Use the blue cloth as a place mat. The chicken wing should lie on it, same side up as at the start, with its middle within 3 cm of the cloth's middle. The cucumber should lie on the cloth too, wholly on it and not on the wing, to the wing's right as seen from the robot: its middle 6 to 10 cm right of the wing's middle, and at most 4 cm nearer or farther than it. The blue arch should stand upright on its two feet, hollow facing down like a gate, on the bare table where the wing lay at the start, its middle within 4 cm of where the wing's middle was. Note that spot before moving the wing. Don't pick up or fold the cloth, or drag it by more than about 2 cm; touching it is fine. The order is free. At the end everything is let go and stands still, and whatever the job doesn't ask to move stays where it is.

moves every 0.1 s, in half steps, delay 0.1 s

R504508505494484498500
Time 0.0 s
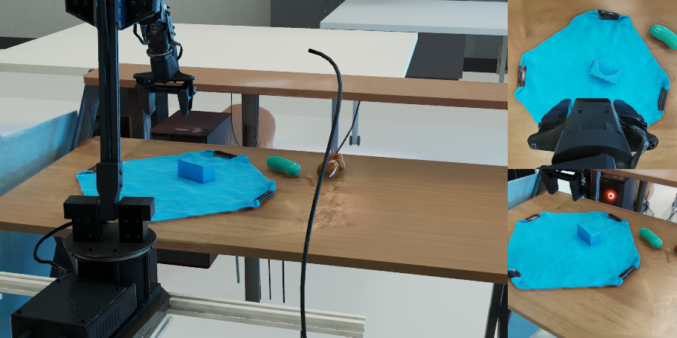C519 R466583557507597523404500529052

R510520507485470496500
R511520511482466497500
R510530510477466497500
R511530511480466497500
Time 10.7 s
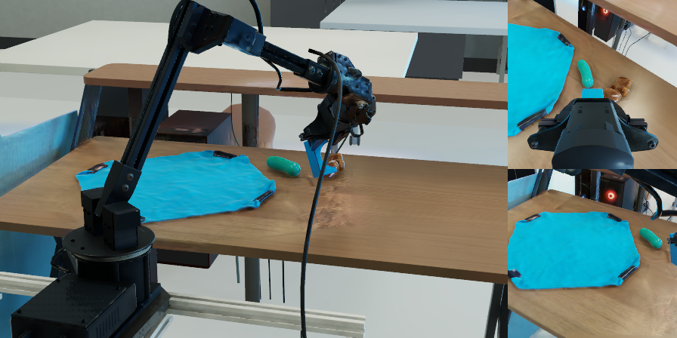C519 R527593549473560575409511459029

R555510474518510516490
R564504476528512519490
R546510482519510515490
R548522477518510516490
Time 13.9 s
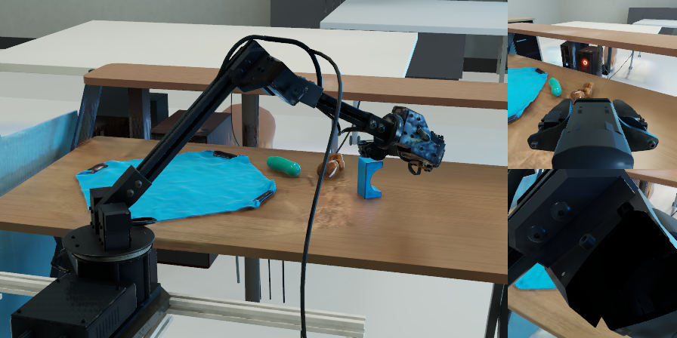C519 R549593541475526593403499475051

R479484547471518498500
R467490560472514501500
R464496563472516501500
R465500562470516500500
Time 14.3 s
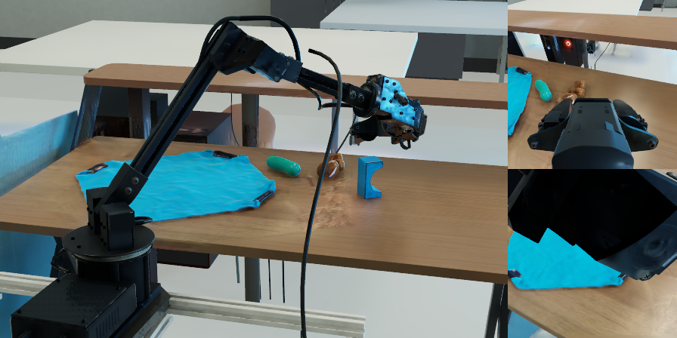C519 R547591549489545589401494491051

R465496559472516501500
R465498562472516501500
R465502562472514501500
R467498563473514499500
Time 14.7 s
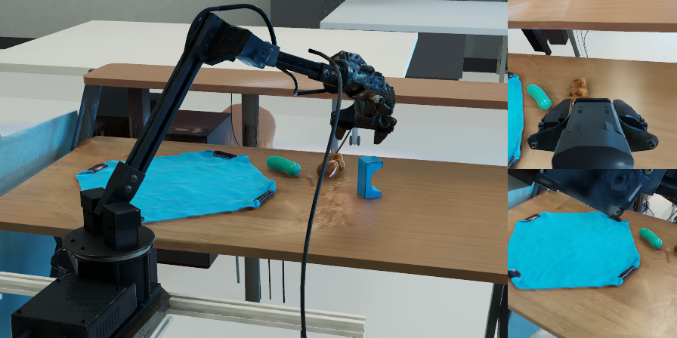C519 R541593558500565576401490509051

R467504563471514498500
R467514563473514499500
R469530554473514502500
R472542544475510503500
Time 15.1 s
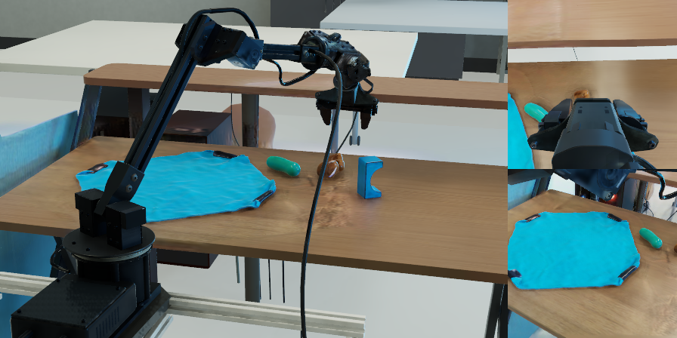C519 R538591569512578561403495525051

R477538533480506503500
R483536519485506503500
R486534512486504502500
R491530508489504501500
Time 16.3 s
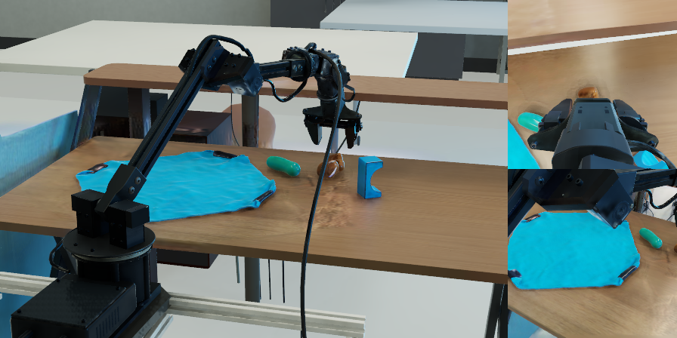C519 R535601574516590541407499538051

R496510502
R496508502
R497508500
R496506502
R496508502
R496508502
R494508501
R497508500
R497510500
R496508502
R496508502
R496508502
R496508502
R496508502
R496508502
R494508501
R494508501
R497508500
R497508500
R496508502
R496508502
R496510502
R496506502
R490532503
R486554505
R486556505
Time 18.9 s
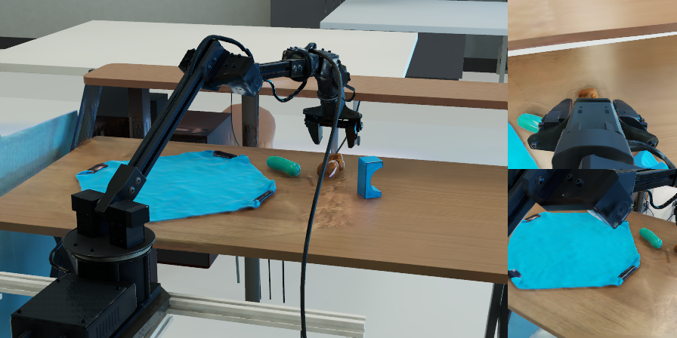C519 R535602575517589542407500538051

R486560502
R489546504
R490538503
R492524501500498503465
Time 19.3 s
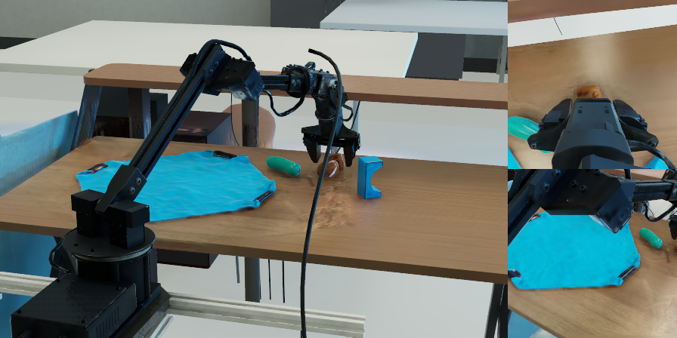C519 R535610575517590541408500539051

R492518501499498502465
R493512502499498502477
R493512502499498502482
R492512501499498502482
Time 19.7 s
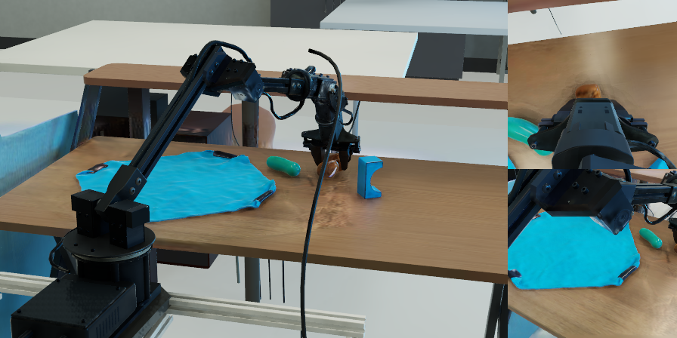C519 R535611575517590541408500539034

R492512501499498502482
R490500503
R493488502
R489468504
R487450507
R492472507
R499488504
hold
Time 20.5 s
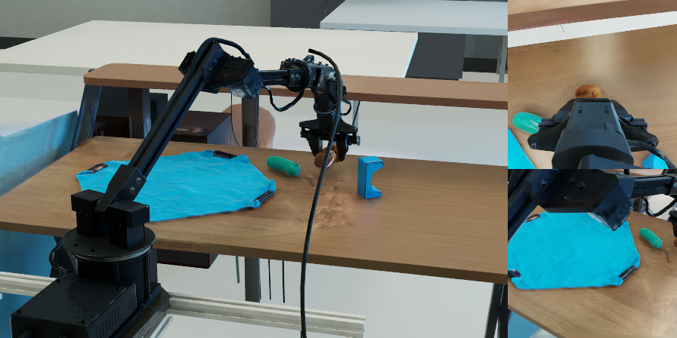C519 R533607575515591539408498538034

R496502502
hold
hold
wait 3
R499500502500498500486
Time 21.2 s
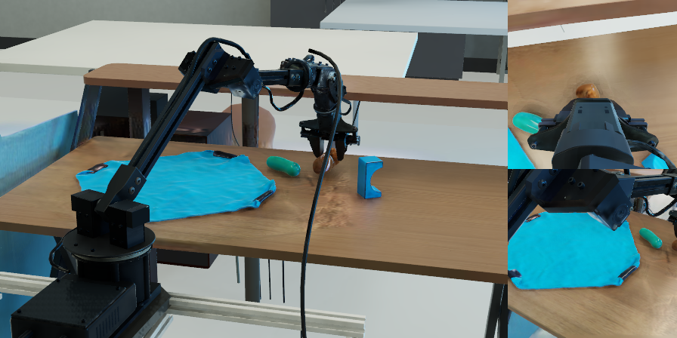C519 R533607575515591539408498538024

hold
hold
hold
hold
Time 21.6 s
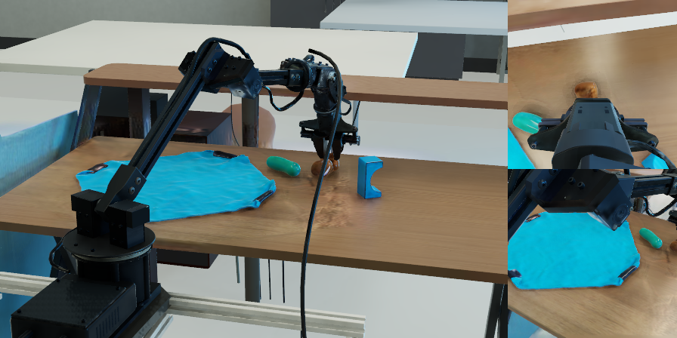C519 R533607575515591539408498538017

R494494505500500500504
R487486513
R490490510500500500535
R494494505500500500534
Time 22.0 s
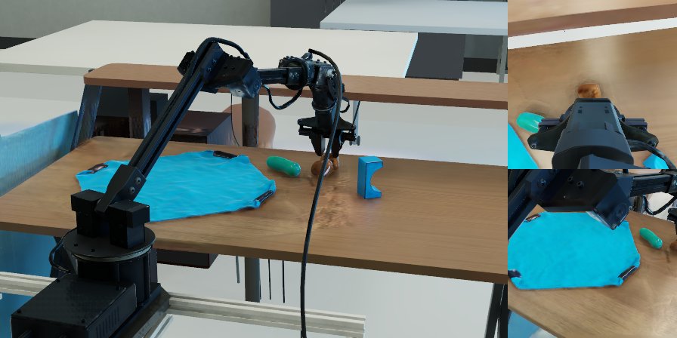C519 R532606576515591540407498537025

R500500500500500500520
R501500498500500500505
hold
hold
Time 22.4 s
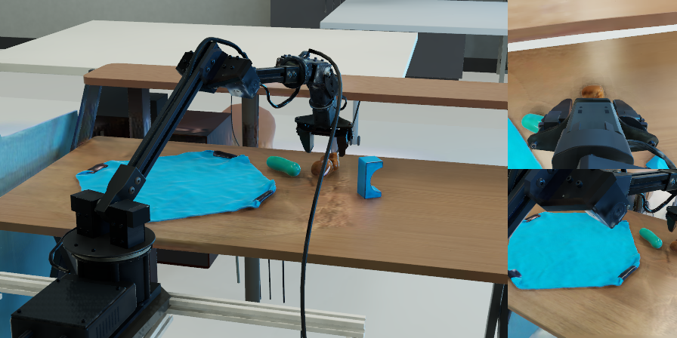C519 R531605576514590540407498537051

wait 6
R503506500
R507510500
R506510502
R504514501
R502520501
R501522498
R500524497
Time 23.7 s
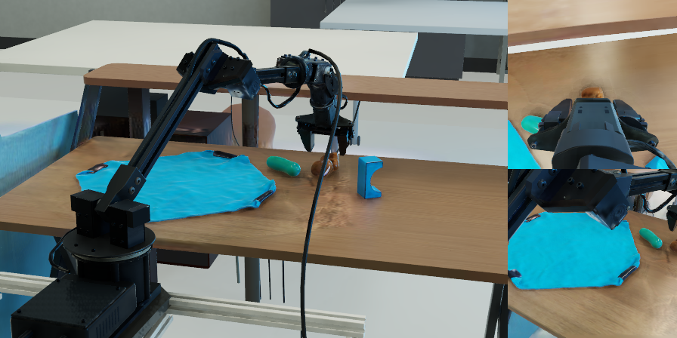C519 R532605577515590541407499537051

R500524500
R500524500
R500528497
R500530497
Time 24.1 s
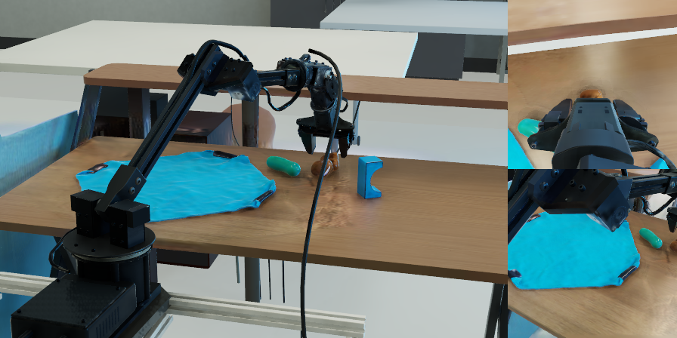C519 R532607578516589542407499537051

R498528496
R500526497
R500526497
R500528497
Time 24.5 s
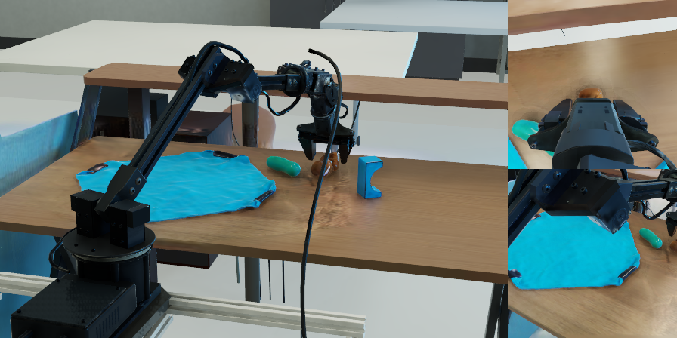C519 R533609577516589542407499538051

R500526497
R500526497
R500528497
R498522496
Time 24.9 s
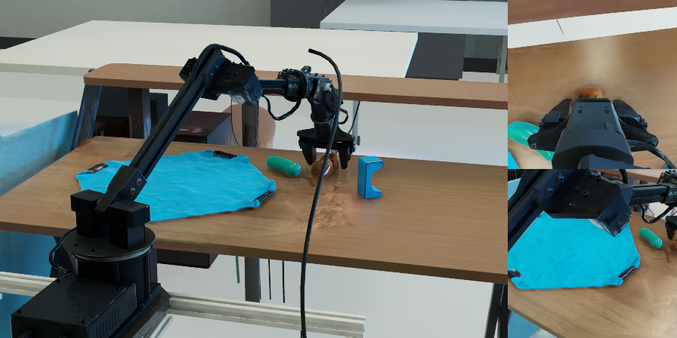C519 R533612577516589542407500537051

R498518496
R498512499
R498512499
R498510499
R500512497
R498512499
R500512497
R498512499
R498512499
R497512498
R497512498
R500512497
R501510498
R500512497
R498512499
R498512499
R498510499
R500510497
R500512497
R500512497
R498512499
R498510499
R500510497
R500510497
R500512497
R500514497
R500512497499500502465
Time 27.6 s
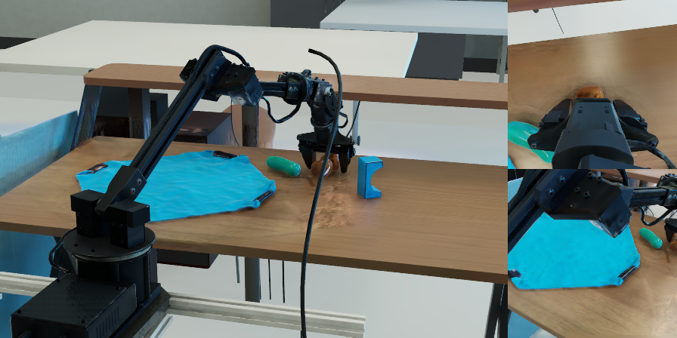C519 R533613577516590541407500538051

R501510498499500502465
R498512499499500502477
R498512499499500502479
R498510499499500502480
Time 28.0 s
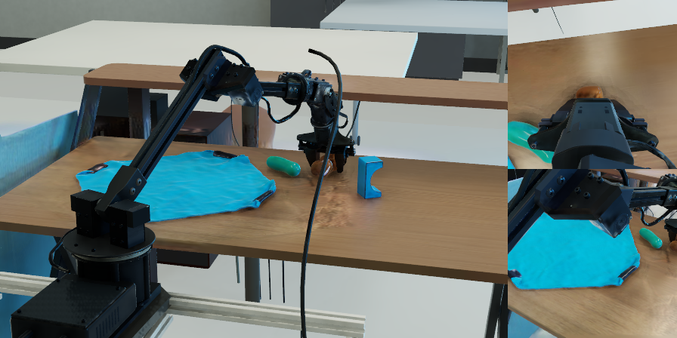C519 R533613577516590541407500538037

R500512497499500502480
R498496499
R500482497
R500476500
R498478499
R500484500
R502488501
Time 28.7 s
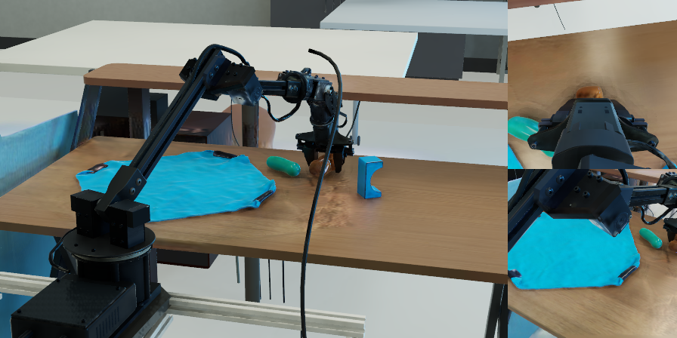C519 R532613576514591539407499537036

R502494501
hold
R502494501
hold
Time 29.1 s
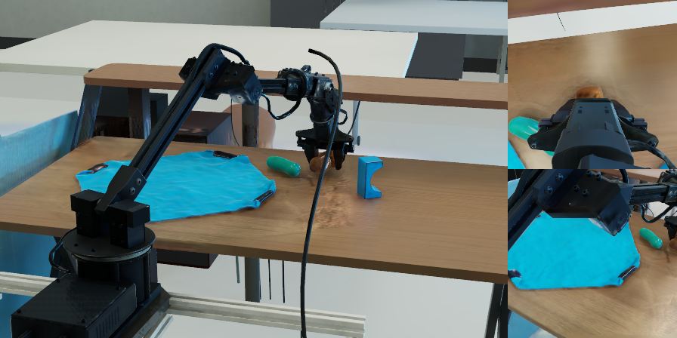C519 R532612577515591540407499537036

hold
hold
R491462498
R482426497
R462426494
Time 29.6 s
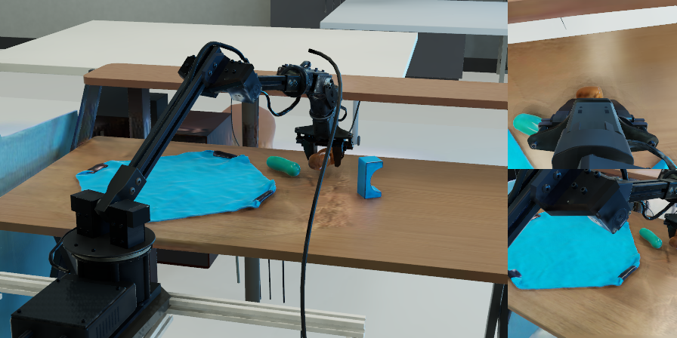C519 R531608576513591539407498537036

R446446489
R431464488498500499490
R450480497
R448488495501500498490
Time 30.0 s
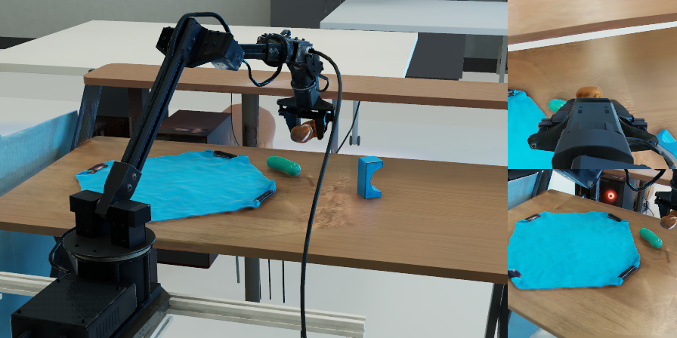C519 R522596574514591540408498538036

R436498489
R424498484498502499490
R445492493
R442496493501498498490
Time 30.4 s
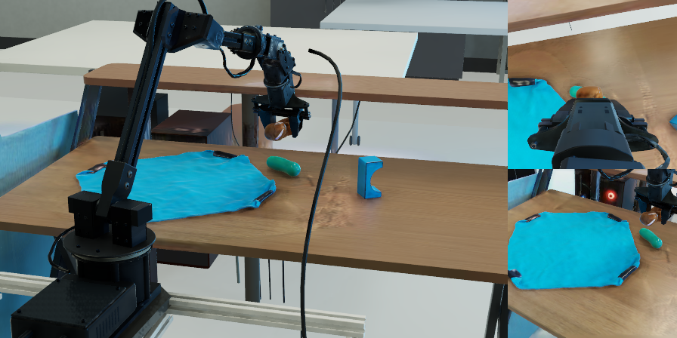C519 R511595571515591539409498541036

R435502486501502498490
R424502484500502500490
R442498493
R442500491500498500490
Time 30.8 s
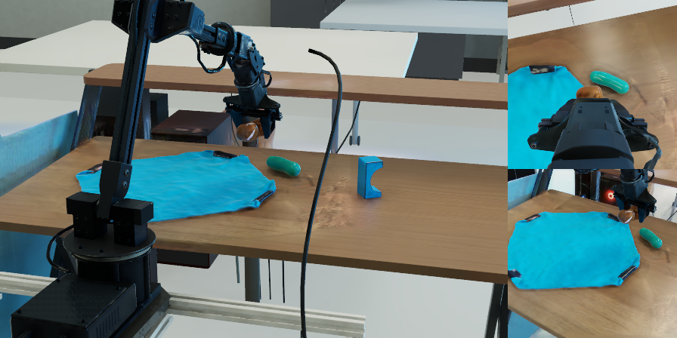C519 R500595569516591539410498543036

R435502486500502497490
R424502484500500497490
R440502492
R442508491500498500490
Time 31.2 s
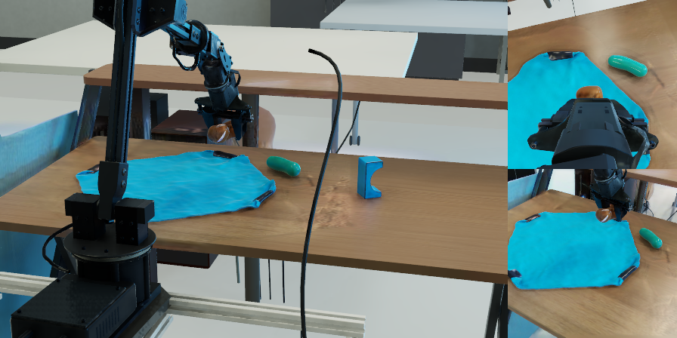C519 R488595566517591538411498545036

R435514486
R424518484500500500490
R443512492
R453530492501496498490
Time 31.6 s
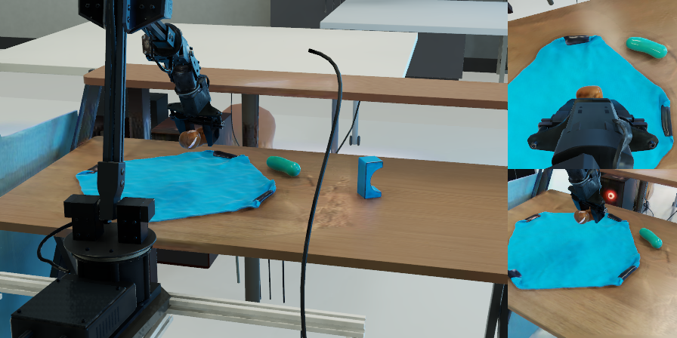C519 R477597564518591538412497548036

R456552489501502498490
R453560486
R466564492496498499490
R485572493
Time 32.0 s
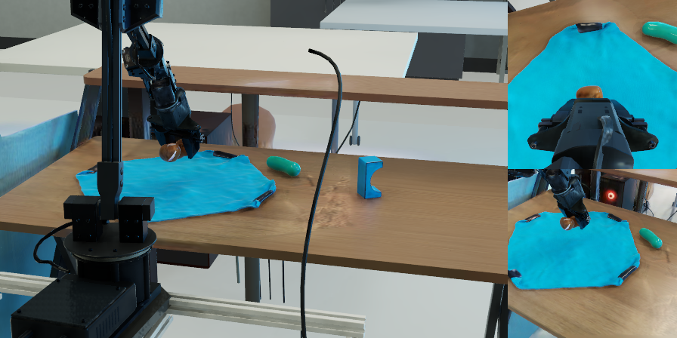C519 R470603563519589541413496550036

R493560492
R491544488
R492524491497498500517
R492516494497498500517
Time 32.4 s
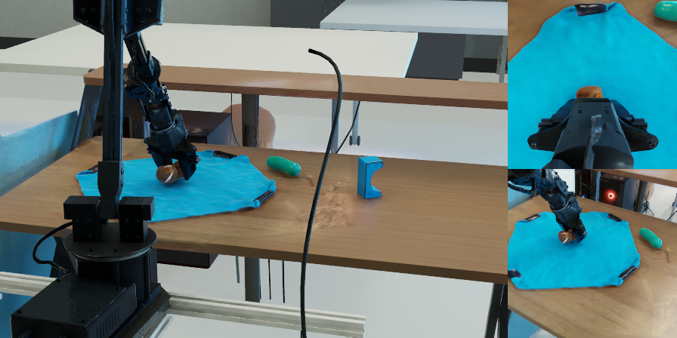C519 R468611563520590540414497550038

R495512496497498500513
R495512496
R496512495
R496512495
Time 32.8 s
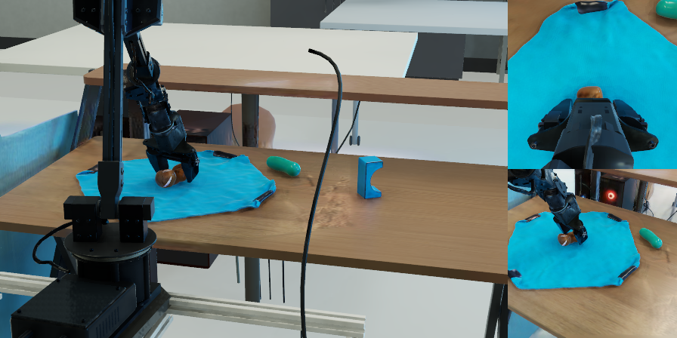C519 R468612563519590539413497550051

R496512495
R496496495
R494480495
R492450497
R490428500
R494452505
R498486503
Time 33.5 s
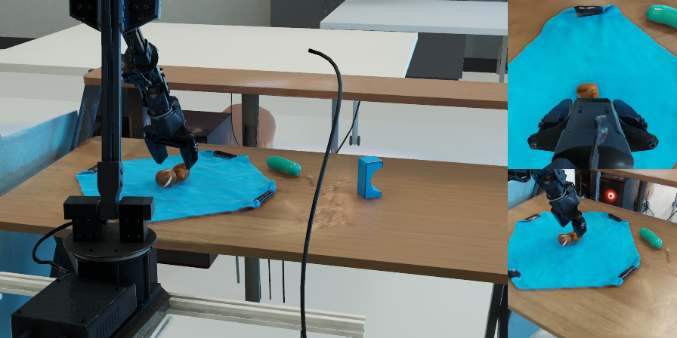C519 R468604561520591536414499550051

R500506497
R498506496
R497506498
R498504499
R498504499
R497506498
R497506498
R498506499
R500504497
R497504498
R497506498
R500506497
R498506499
R497506498
R497504498
R498506499
R497504498
R500504497
R497506498
R497506498
R497504498
R497506498
R497506498
R498504499
R497504498
R513494503498486499500
R528482509497470498500
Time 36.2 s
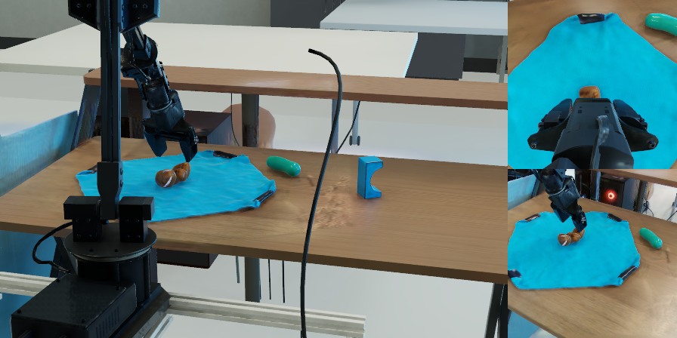C519 R468603561519591537412499547051

R546484512497468498500
R561488516498472499500
R565496514496472499500
R566500513494472498500
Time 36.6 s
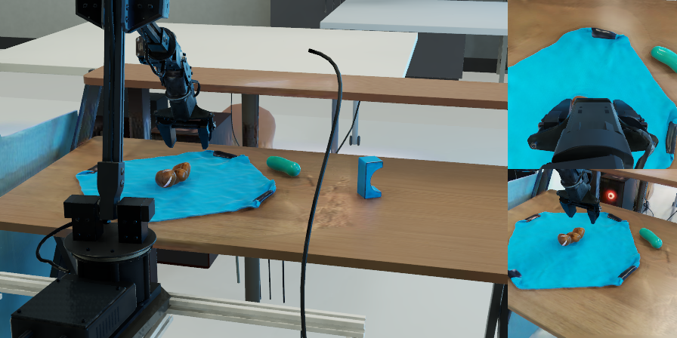C519 R474598565511591541402502521051

R566508513494470498500
R566514513494470498500
R563512513494472498500
R561514512493470500500
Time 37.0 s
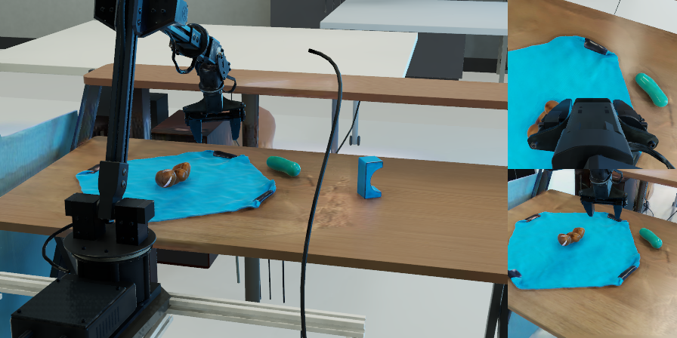C519 R486597568504591540400506495051

R563514513493468500500
R564516511491470498500
R563518513494470498500
R560518513494470498500
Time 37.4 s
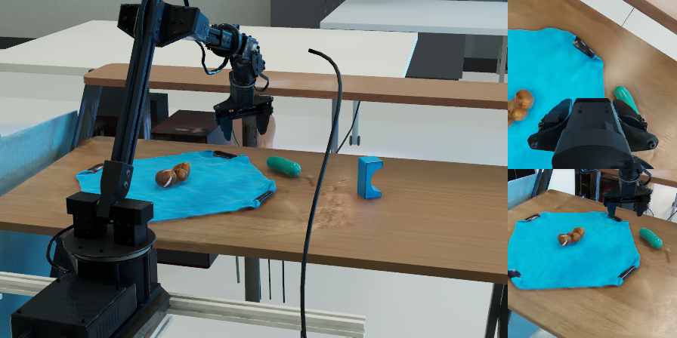C519 R497596572497593537405509469051

R557520511493472500500
R548520509494476501500
R540520508496482502500
R523518503496492502500
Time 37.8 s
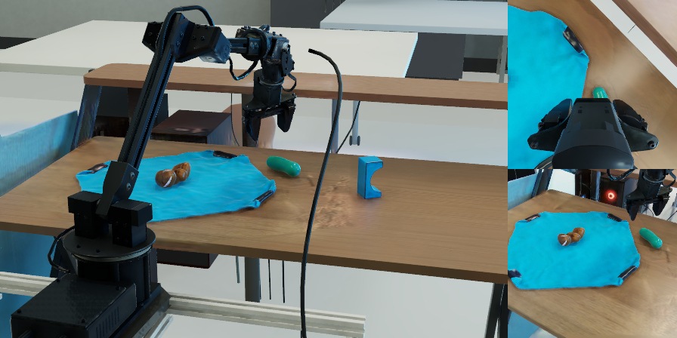C519 R507597574493594532414510450051

R517524501496492502500
R517522501497488500500
R517524501497490500500
R516524499496490502500
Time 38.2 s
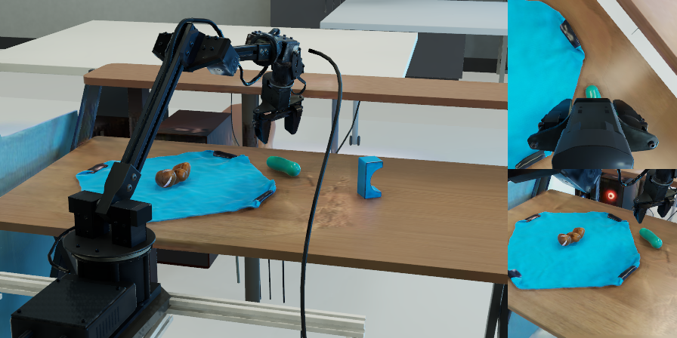C519 R510599575491595531418511443051

R516520499496490502500
R516522499497492500500
R510520500
R504514498
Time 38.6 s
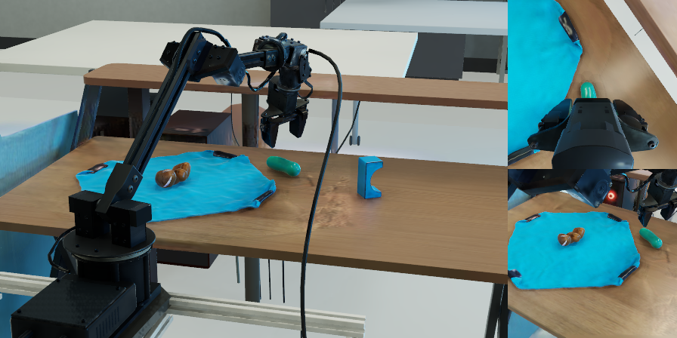C519 R512601576490595529422511438051

R500510500
R500508500
R502510497
R501512498
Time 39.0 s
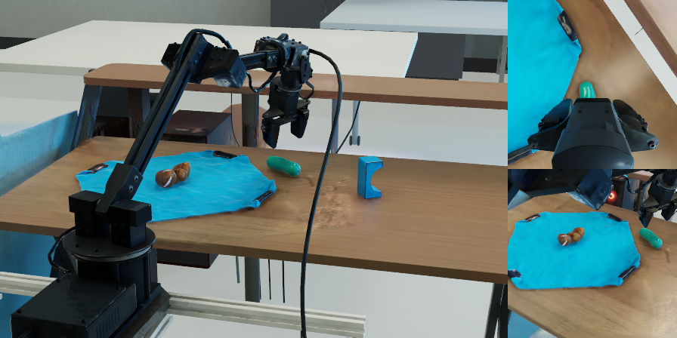C519 R512601576490595529422511438051

R501512498
R500512497
R501510496
R500510497
R501510498
R501510498
R500510497
R500510497
R501510498
R501510498
R501510498
R500512497
R501510496
R501510498
R501512498
R500510497
R501510498
R501512498
R501512496
R500510497
R498510499
R501510498
R504538495
R502566494
R502568494
R500564493496500505500
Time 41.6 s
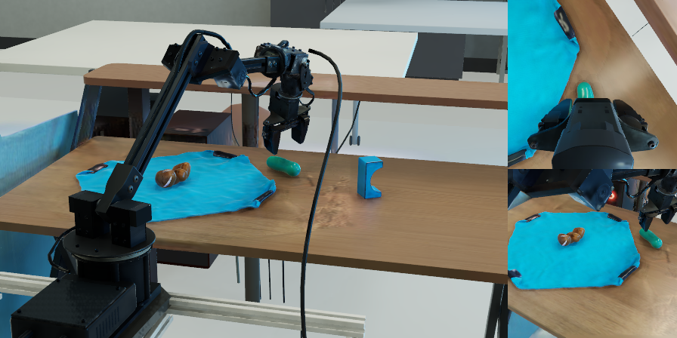C519 R513605576491595530423512438051

R499548494
R500540493
R502528494498500503460
R502520494498500503460
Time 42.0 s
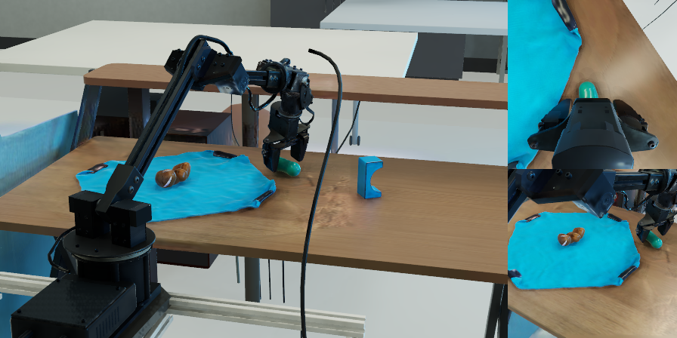C519 R513612576490595529423511437045

R501516496499500502472
R501514496499500502488
R501512496499500502489
R501514496499500502489
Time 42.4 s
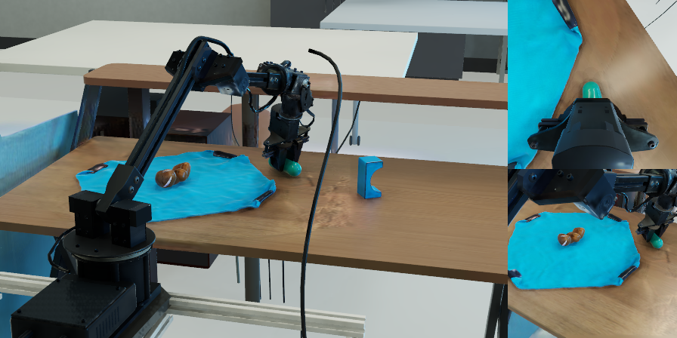C519 R513613576489595529423511437022

R501514496
R502502494
R501490496
R504470495
R506454495
R504474498
R504496501
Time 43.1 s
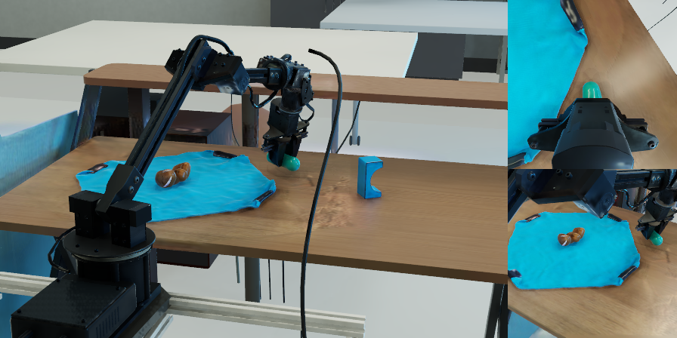C519 R512609575487595527424508435022

R501508498
R504506498
R504504498
R504504498
R502508497
R502506497
R501504498
R501506498
R501506498
R505504496
R504506498
R503506500
R504504498
R501504498
R501508498
R502506497
R502508497
R504506498
R504504498
R501506498
R501506498
R501506498
R501506498
R502508497
R502508497
R479494481
R457478467
